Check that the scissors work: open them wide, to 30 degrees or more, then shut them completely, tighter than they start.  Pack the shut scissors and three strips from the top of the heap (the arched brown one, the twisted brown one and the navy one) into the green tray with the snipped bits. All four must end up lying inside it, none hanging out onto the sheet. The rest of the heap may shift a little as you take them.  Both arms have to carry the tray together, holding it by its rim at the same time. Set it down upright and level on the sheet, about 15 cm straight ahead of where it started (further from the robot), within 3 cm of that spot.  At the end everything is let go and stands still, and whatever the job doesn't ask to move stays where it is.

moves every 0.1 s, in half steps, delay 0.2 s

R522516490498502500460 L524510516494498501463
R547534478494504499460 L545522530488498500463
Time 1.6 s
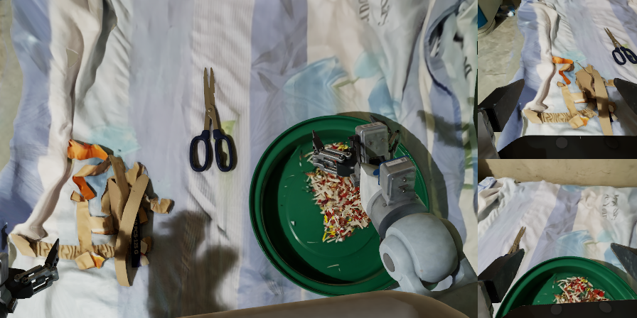C574 R543740337477556580596500527102e596687193 L413744290509558581599499489102e423663148

R558546472492504497461 L561516543490498498473
R556544473492504497480 L555518542490498500491
R556544471492504499492 L561518543490498500500
R556542473494506499500 L557516543490498500500
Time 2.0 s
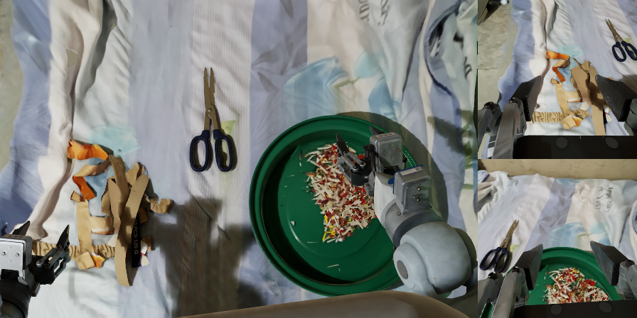C574 R552747333480559578597500525054e598685190 L422750295507566575600499492065e424670153

R558544472494506497500 L559516543490498498500
R558546470492504499500e524478490 L557518545490496500500
R558544472492504499500e525478494 L557520543490498500500
R557542474492504497500 L558522541490498498500e506546558
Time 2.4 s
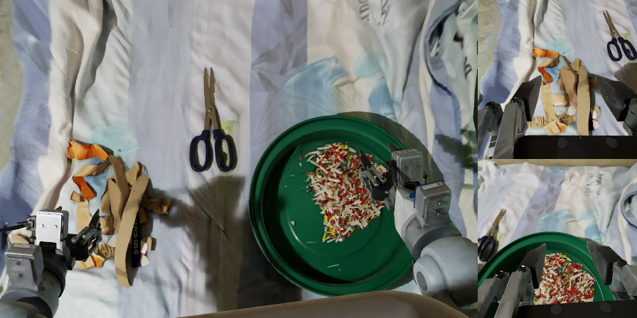C574 R561754328482561577598501522052e601681187 L432754302505572569600499494065e427679161

R556544471492504497500 L554524540488496500500e505544562
R558542472494506497500 L556522538488498500500
R558544472494506499500 L559520543488498498500
R558546470492504499500 L554526540487500502500e405510611
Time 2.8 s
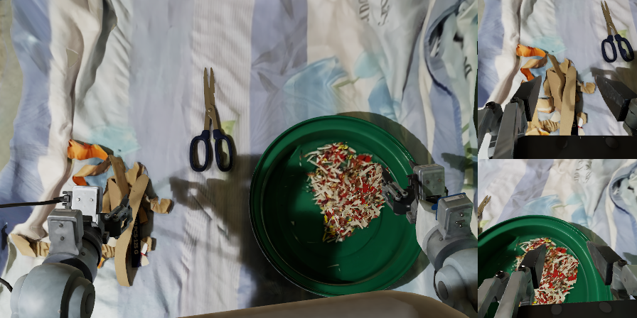C574 R572761323486565575598500519052e604678186 L443759310503578563600498497065e428688173

R558544472492504497500 L554524538489502502500
R558542472492506497500 L556526538487500502500
R558544470492506499500 L556526540486498502500e482518611
R558542472494504499500 L554522542489500502500e492514604
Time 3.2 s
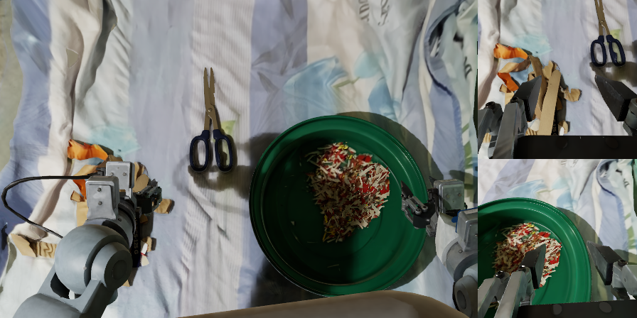C574 R583770318489568572599499516052e606676185 L454764317502583555600498500065e416692192

R536526482 L548524541489498502500
R514510492 L554528538486498502500
L554524540487498502500e524512594
L546522541489498502500
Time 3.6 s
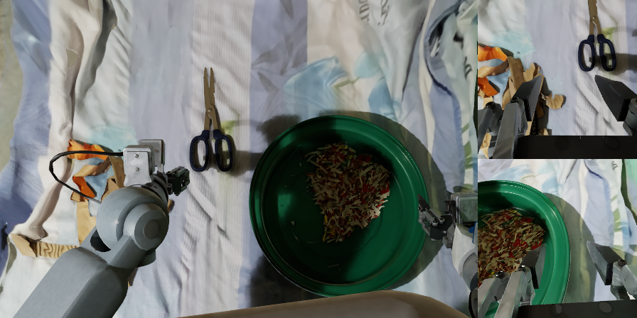C574 R591776314491571570599499514052e607675184 L467770325501589545600498502065e417696214

L545524534490498500500
L540522529490498500500e527502568
L528518523491498503500e515494564
L513508517
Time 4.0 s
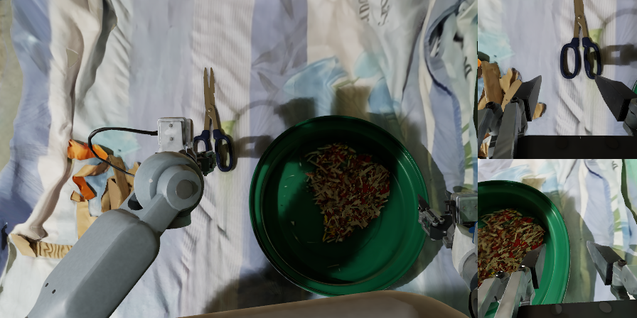C574 R591776314491571570599499514052e607675184 L476774331500592539600498504065e423698227

L514508513496498501500
L514510511e499488540
L518506513496500499500e490482547
L504506513
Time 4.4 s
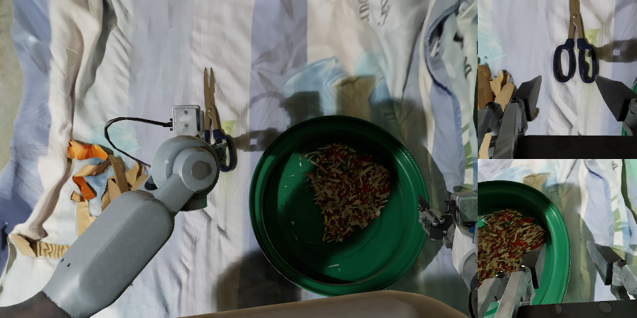C574 R591776314491571570599499514052e607675184 L480776334499593536600499505065e425697235

L504506511498498502500
L511506508e494484535
L513506508496500499500e488478545
L502504511
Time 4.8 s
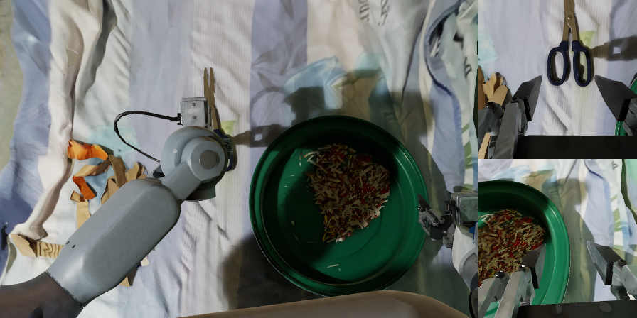C574 R591776314491571570599499514052e607675184 L484777336500594533600498506065e425695243

L499504506
Le498494512
Le496494511
L495498503
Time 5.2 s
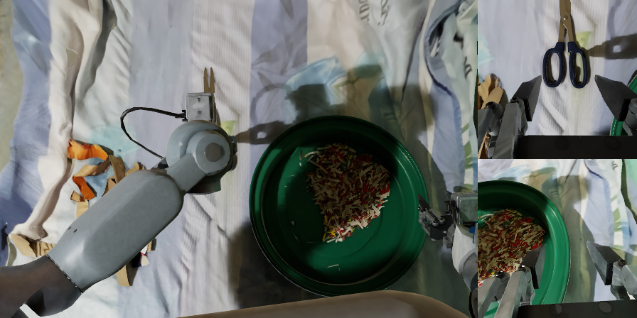C574 R591776314491571570599499514052e607675184 L484778337499595532600499506065e424693247

L496500501
hold
hold
hold
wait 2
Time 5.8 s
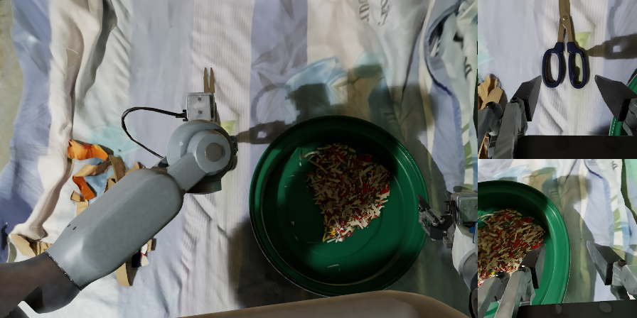C574 R591776314491571570599499514052e607675184 L484778338499595532600499506065e423692248

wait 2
L501528508500498500480
L503558517500496500480
L503570517500496502487
L499570518e519488540
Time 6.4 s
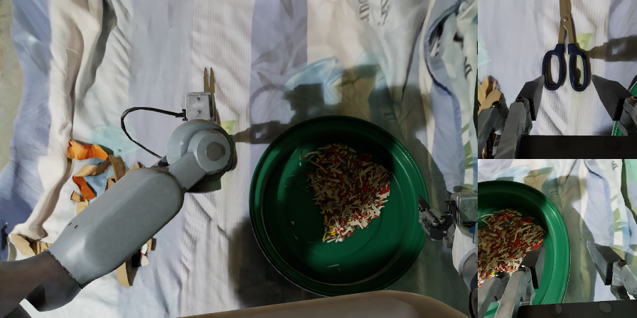C574 R591776314491571570599499514052e607675184 L484783340499594533600499507048e425692250

L496568522e516484546
L491538517
L496534511
L503538515
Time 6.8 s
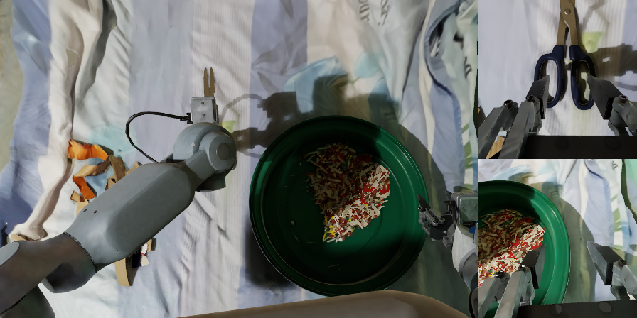C574 R591776314491571570599499514052e607675184 L483795343497595532600500508045e429691255

L500532510
L496516511498498500514e508486526
L499504518500500500514e503484529
L499500526502502502524
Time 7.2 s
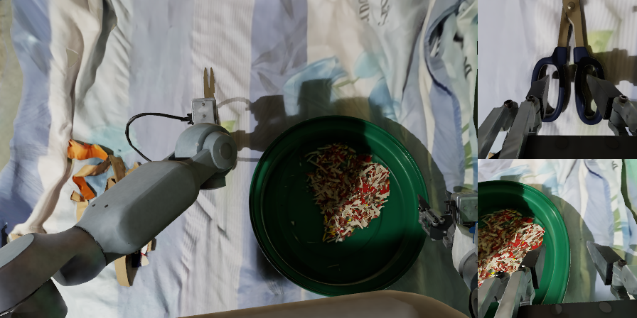C574 R591776314491571570599499514052e607675184 L484801345498595532600499509047e432690258

L505504519500500500517
L503506517500500500524
L499506516500500500517
L502504514500500500510e504488521
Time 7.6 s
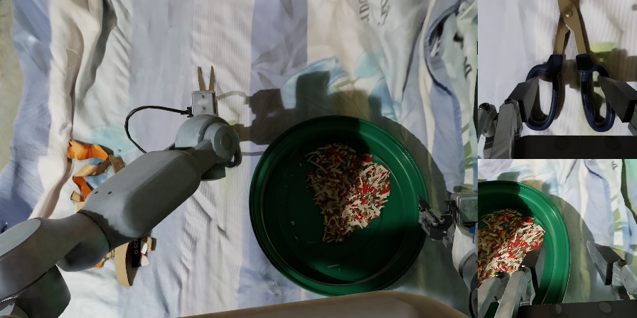C574 R591776314491571570599499514052e607675184 L483802349497595532600500509077e434688263

L502504514500500500517e504486521
L501502516502502500515
L502504514502502500511
L503504509
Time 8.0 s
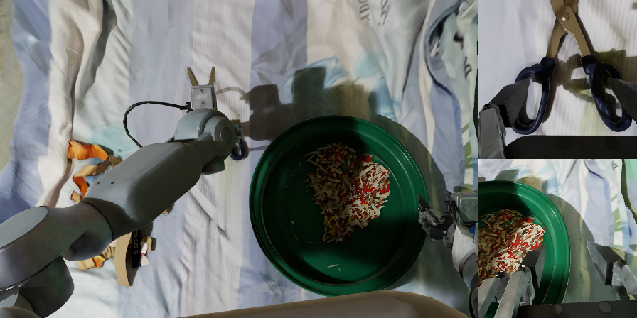C574 R591776314491571570599499514052e607675184 L483803352498595532600500509099e435686266

L504502503
L504500501
L506500501
L506500501
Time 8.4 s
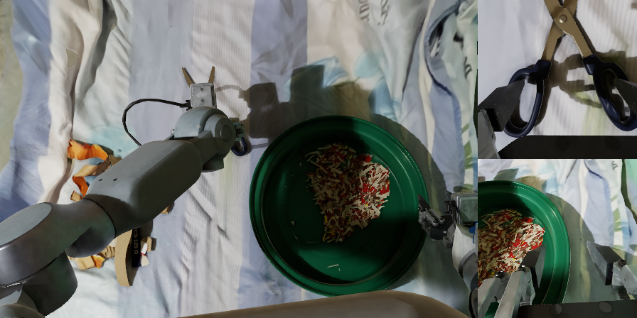C574 R591776314491571570599499514052e607675184 L482803353497595533600500508101e436686266

L506498501
L504498501
L504498501
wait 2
L503494494500500500481
L504490491500500500481
L500492488498498500468
L494496487498498500478
L496496487500500500468
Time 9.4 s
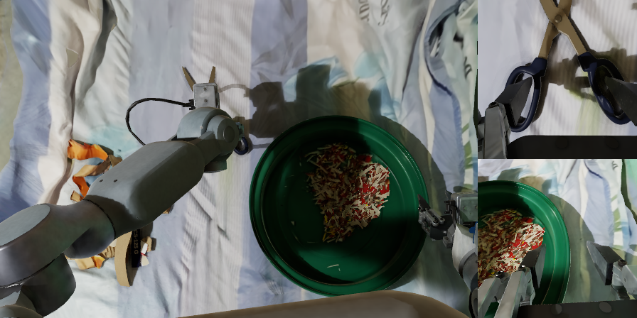C574 R591776314491571570599499514052e607675184 L484801352497594533600500508078e435686266

L497500485500500500478e483494503
L498502487498500500468e487492506
L493500493500500502477
L492498497500498502460
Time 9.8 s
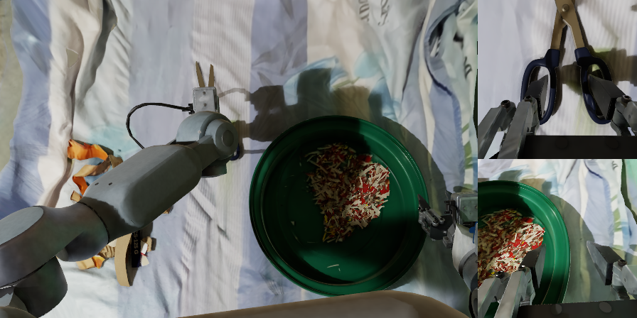C574 R591776314491571570599499514052e607675184 L484801350498595532600499508041e433686266

L494502497500500500470
L496502497498500500478
L494502497498500500478
L494504497500498500478
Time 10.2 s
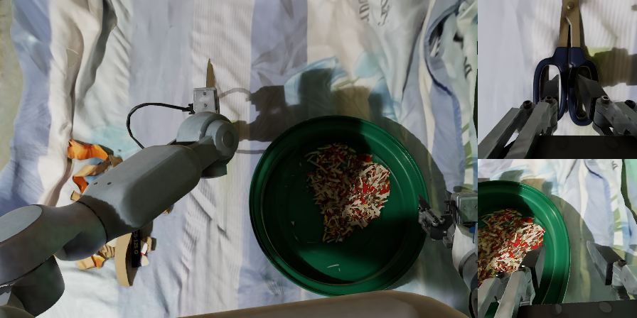C574 R591776314491571570599499514052e607675184 L484800350498594533600499508023e432685266

L494470497
L494436497
L505414507
L516408511
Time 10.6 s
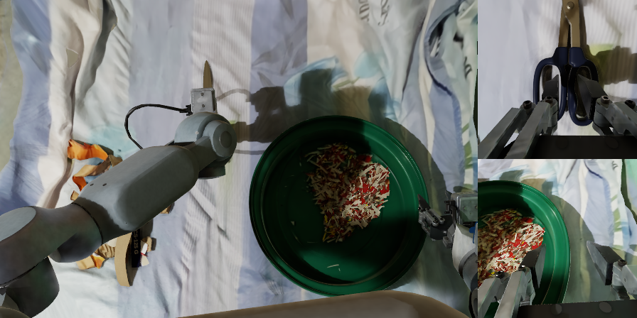C574 R591776314491571570599499514052e607675184 L481796348496595531600501510023e429685265

L515426509
L509444508
L505470505e488484512
L503488507e494488513
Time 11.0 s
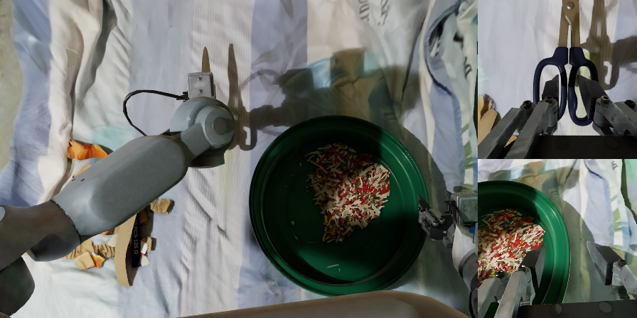C574 R591776314491571570599499514052e607675184 L483782349497595532600500509023e423682265

L499494506
L499496504
L501496504
L501496504
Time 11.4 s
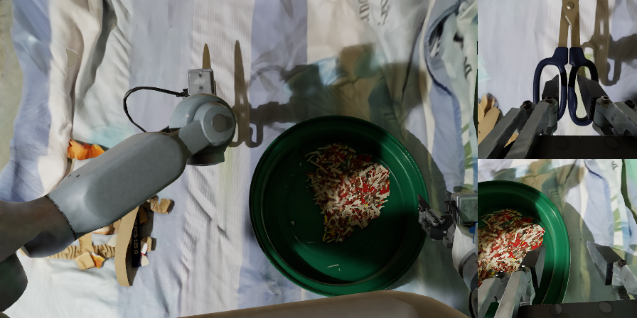C574 R591776314491571570599499514052e607675184 L483781349497595532600500509023e422681266

L502498502
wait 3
L524500480500510500490
L545500461502518500490
L555500451502520500490
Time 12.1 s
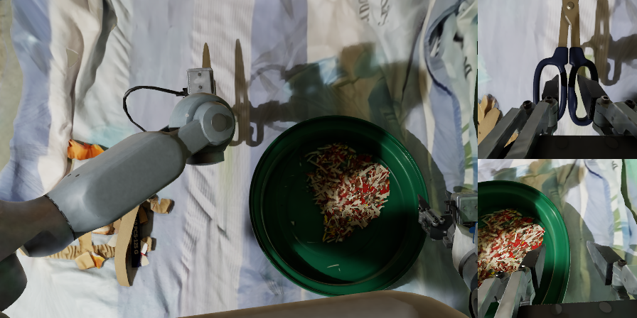C574 R591776314491571570599499514052e607675184 L484780349498594533600500507023e422681266

L556504447500518498490
L554502449502518500490
L551502450502518500490e500498502
L554502447500520498490e501498504
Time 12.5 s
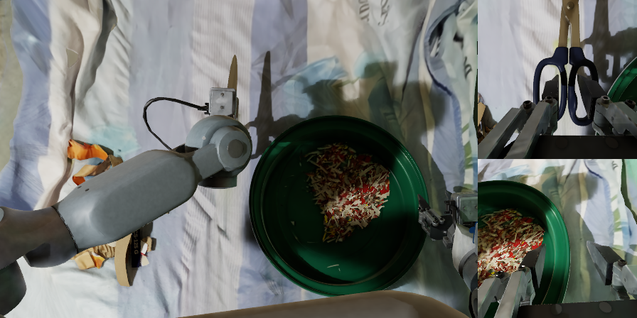C574 R591776314491571570599499514052e607675184 L494780341502594534600499495023e422682265

L557500451502522498490
L553500454502520500490
L556502447500518500490
L560500448502520498490
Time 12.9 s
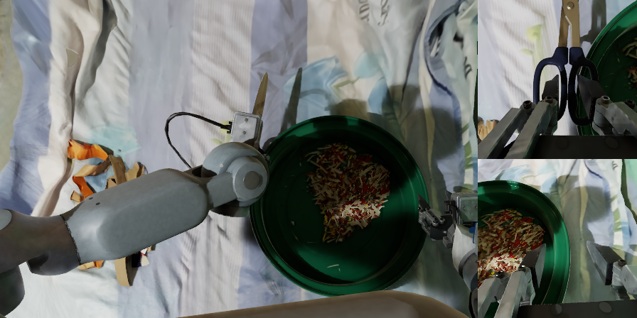C574 R591776314491571570599499514052e607675184 L506780330508593535598499480023e423682265

L556502449502520498490
L556502447500518498490
L558500447502520500490e519500509
L556500449502520500490e520500512
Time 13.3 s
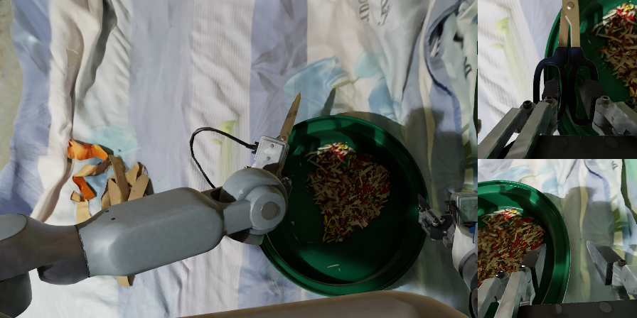C574 R591776314491571570599499514052e607675184 L516780321513593535595499467023e425684265

L553500453502520498490
L555500453502518498490
L555500451502518500490
L556502449502520500490
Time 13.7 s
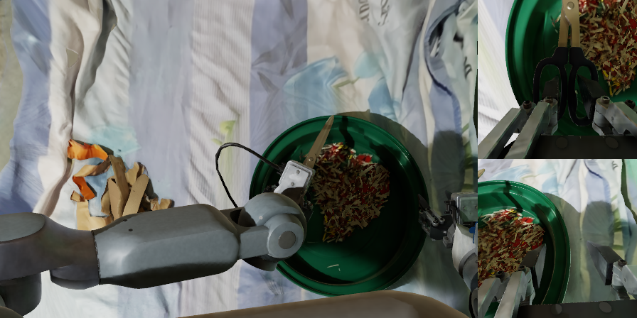C574 R591776314491571570599499514052e607675184 L526780312518592535590499456023e428684266

L551506452502520500490
L542530457500516498490
L530546469500510498490
L507540483
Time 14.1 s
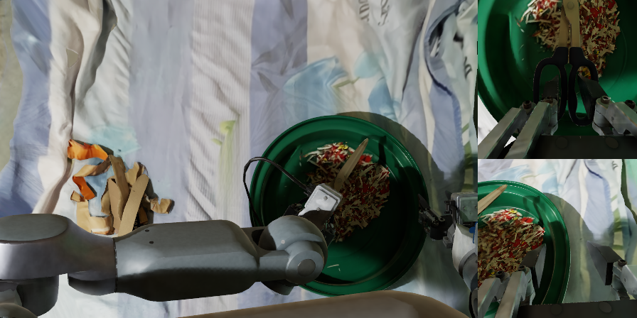C574 R591776314491571570599499514052e607675184 L539781302524591533582499443023e434686266

L503534494
L502534498
L498536498
L498530498
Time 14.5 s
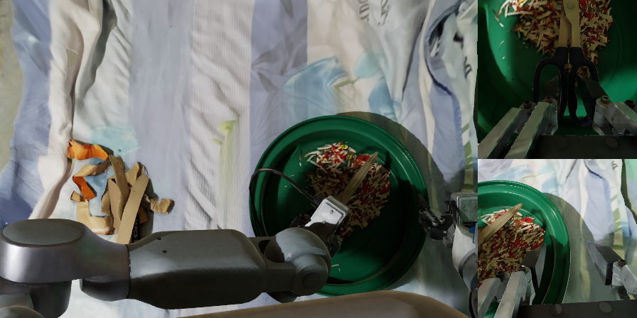C574 R591776314491571570599499514052e607675184 L540788301525591533581499442023e437687265

L502522498
L501520496
L501518496
L500518498
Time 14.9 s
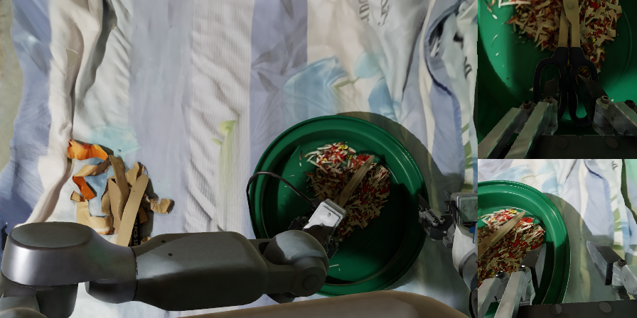C574 R591776314491571570599499514052e607675184 L539794300524591533581499442023e439688264

L502516498
L503514496
L503508496500500502514
L501504496500500502513
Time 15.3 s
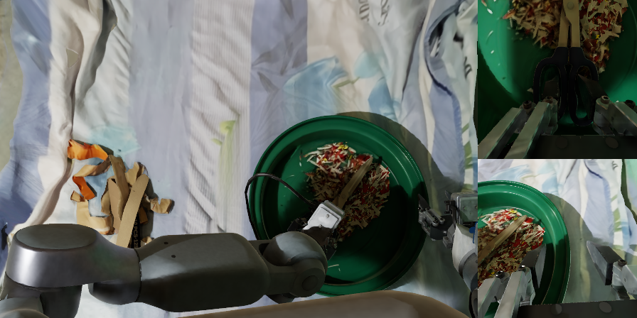C574 R591776314491571570599499514052e607675184 L539797301524591533582499442023e440689264

L503502496500500500511e500506490
L498504498
L497504495
L494504497
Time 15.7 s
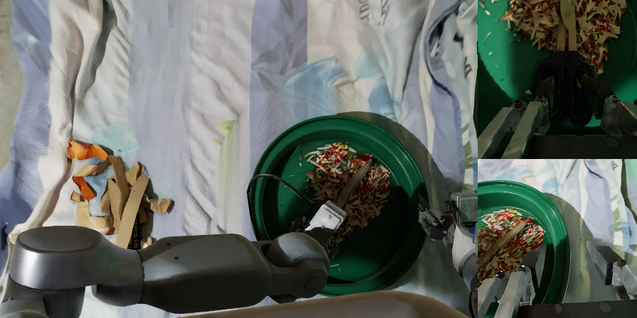C574 R591776314491571570599499514052e607675184 L540796301524591533581500442034e441689263

L496504497
L498504498
hold
hold
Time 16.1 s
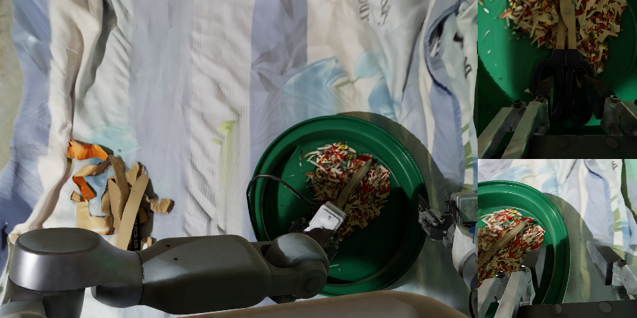C574 R591776314491571570599499514052e607675184 L540797300524591533581499442035e440690263

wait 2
L492464488
L482430475
L477418470501500496514
L473422471501500496514
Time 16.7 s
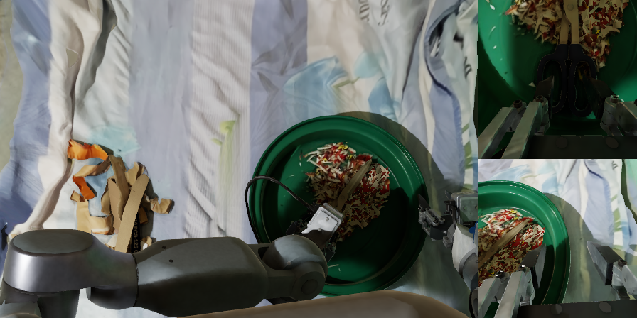C574 R591776314491571570599499514052e607675184 L537793299522592533582501442035e437689262

L451450479497496495509
L443472490497492491500
L434486496497490491500
L438490495497492491500
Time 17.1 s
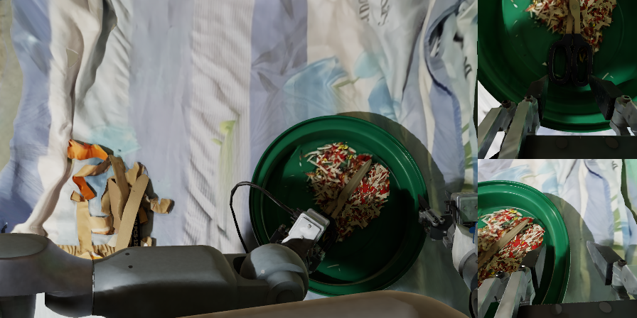C574 R591776314491571570599499514052e607675184 L526782294524591533584498446048e422686259

L436490497499492494500
L433492498499492494500
L436492497497492493500
L433492500497490493500e439476457
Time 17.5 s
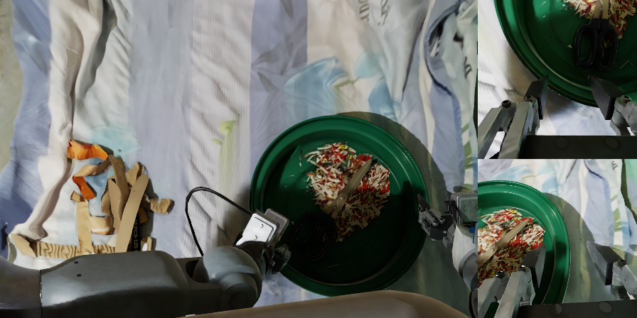C574 R591776314491571570599499514052e607675184 L512781292526591533587493451048e408681254

L435492501499490492500e443476453
L434496494497490493500
L432496492497492493500
L436492497497492493500
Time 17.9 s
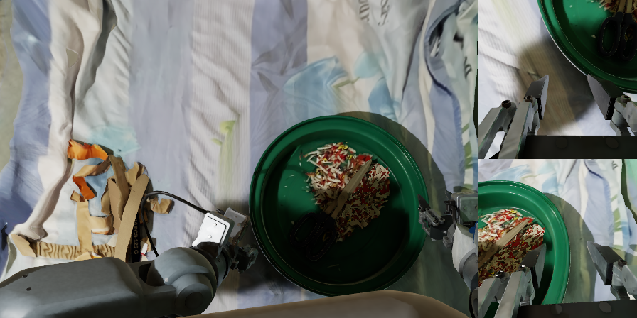C574 R591776314491571570599499514052e607675184 L499780292528590533589489456048e398676247

L431494498497490493500
L435492501497490493500e457466454
L431496498499490494500e460468452
L434496494499490494500
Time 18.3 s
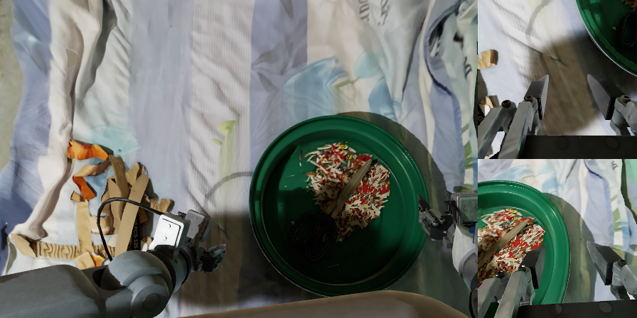C574 R591776314491571570599499514052e607675184 L485780292530590533591484463048e388668240

L430498494497490493500
L433496498497490493500
L429498498497490495500
L429498498497490493500
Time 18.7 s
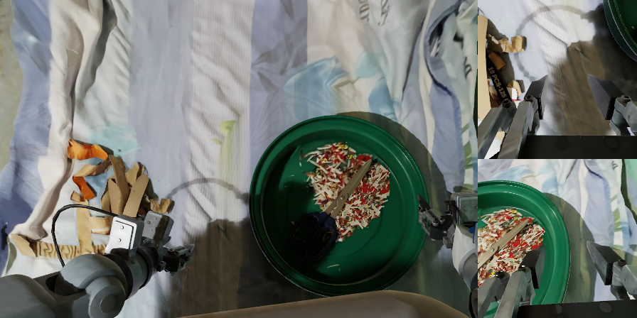C574 R591776314491571570599499514052e607675184 L469779291532589534593478470048e380659231

L427498497497490493500e477466459
L427500497497490495500e481468460
L433500498499492496500
L443498500499492496500
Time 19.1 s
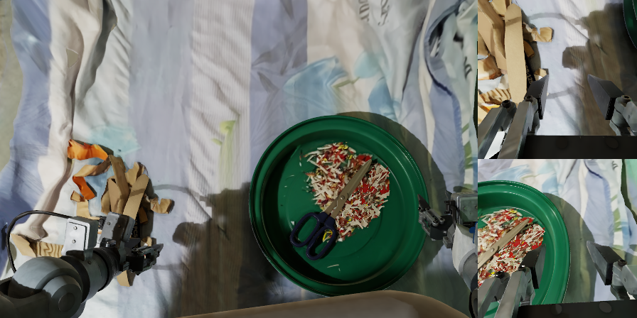C574 R591776314491571570599499514052e607675184 L455778290534588534594473477048e375652224

L454500498498494498500
L476500500
L480500498498496498500
L480498498
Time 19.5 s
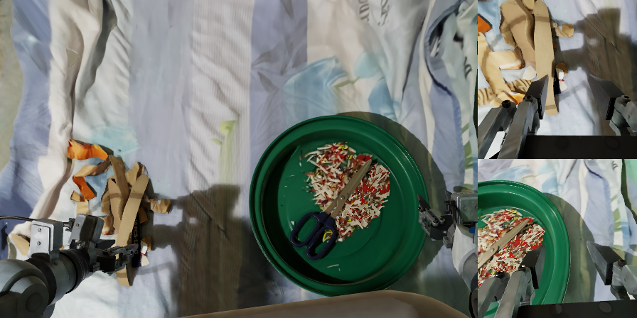C574 R591776314491571570599499514052e607675184 L446778290534587535594472480048e373647221

L473500501
L482498501500496498500
L486498502
L484500499
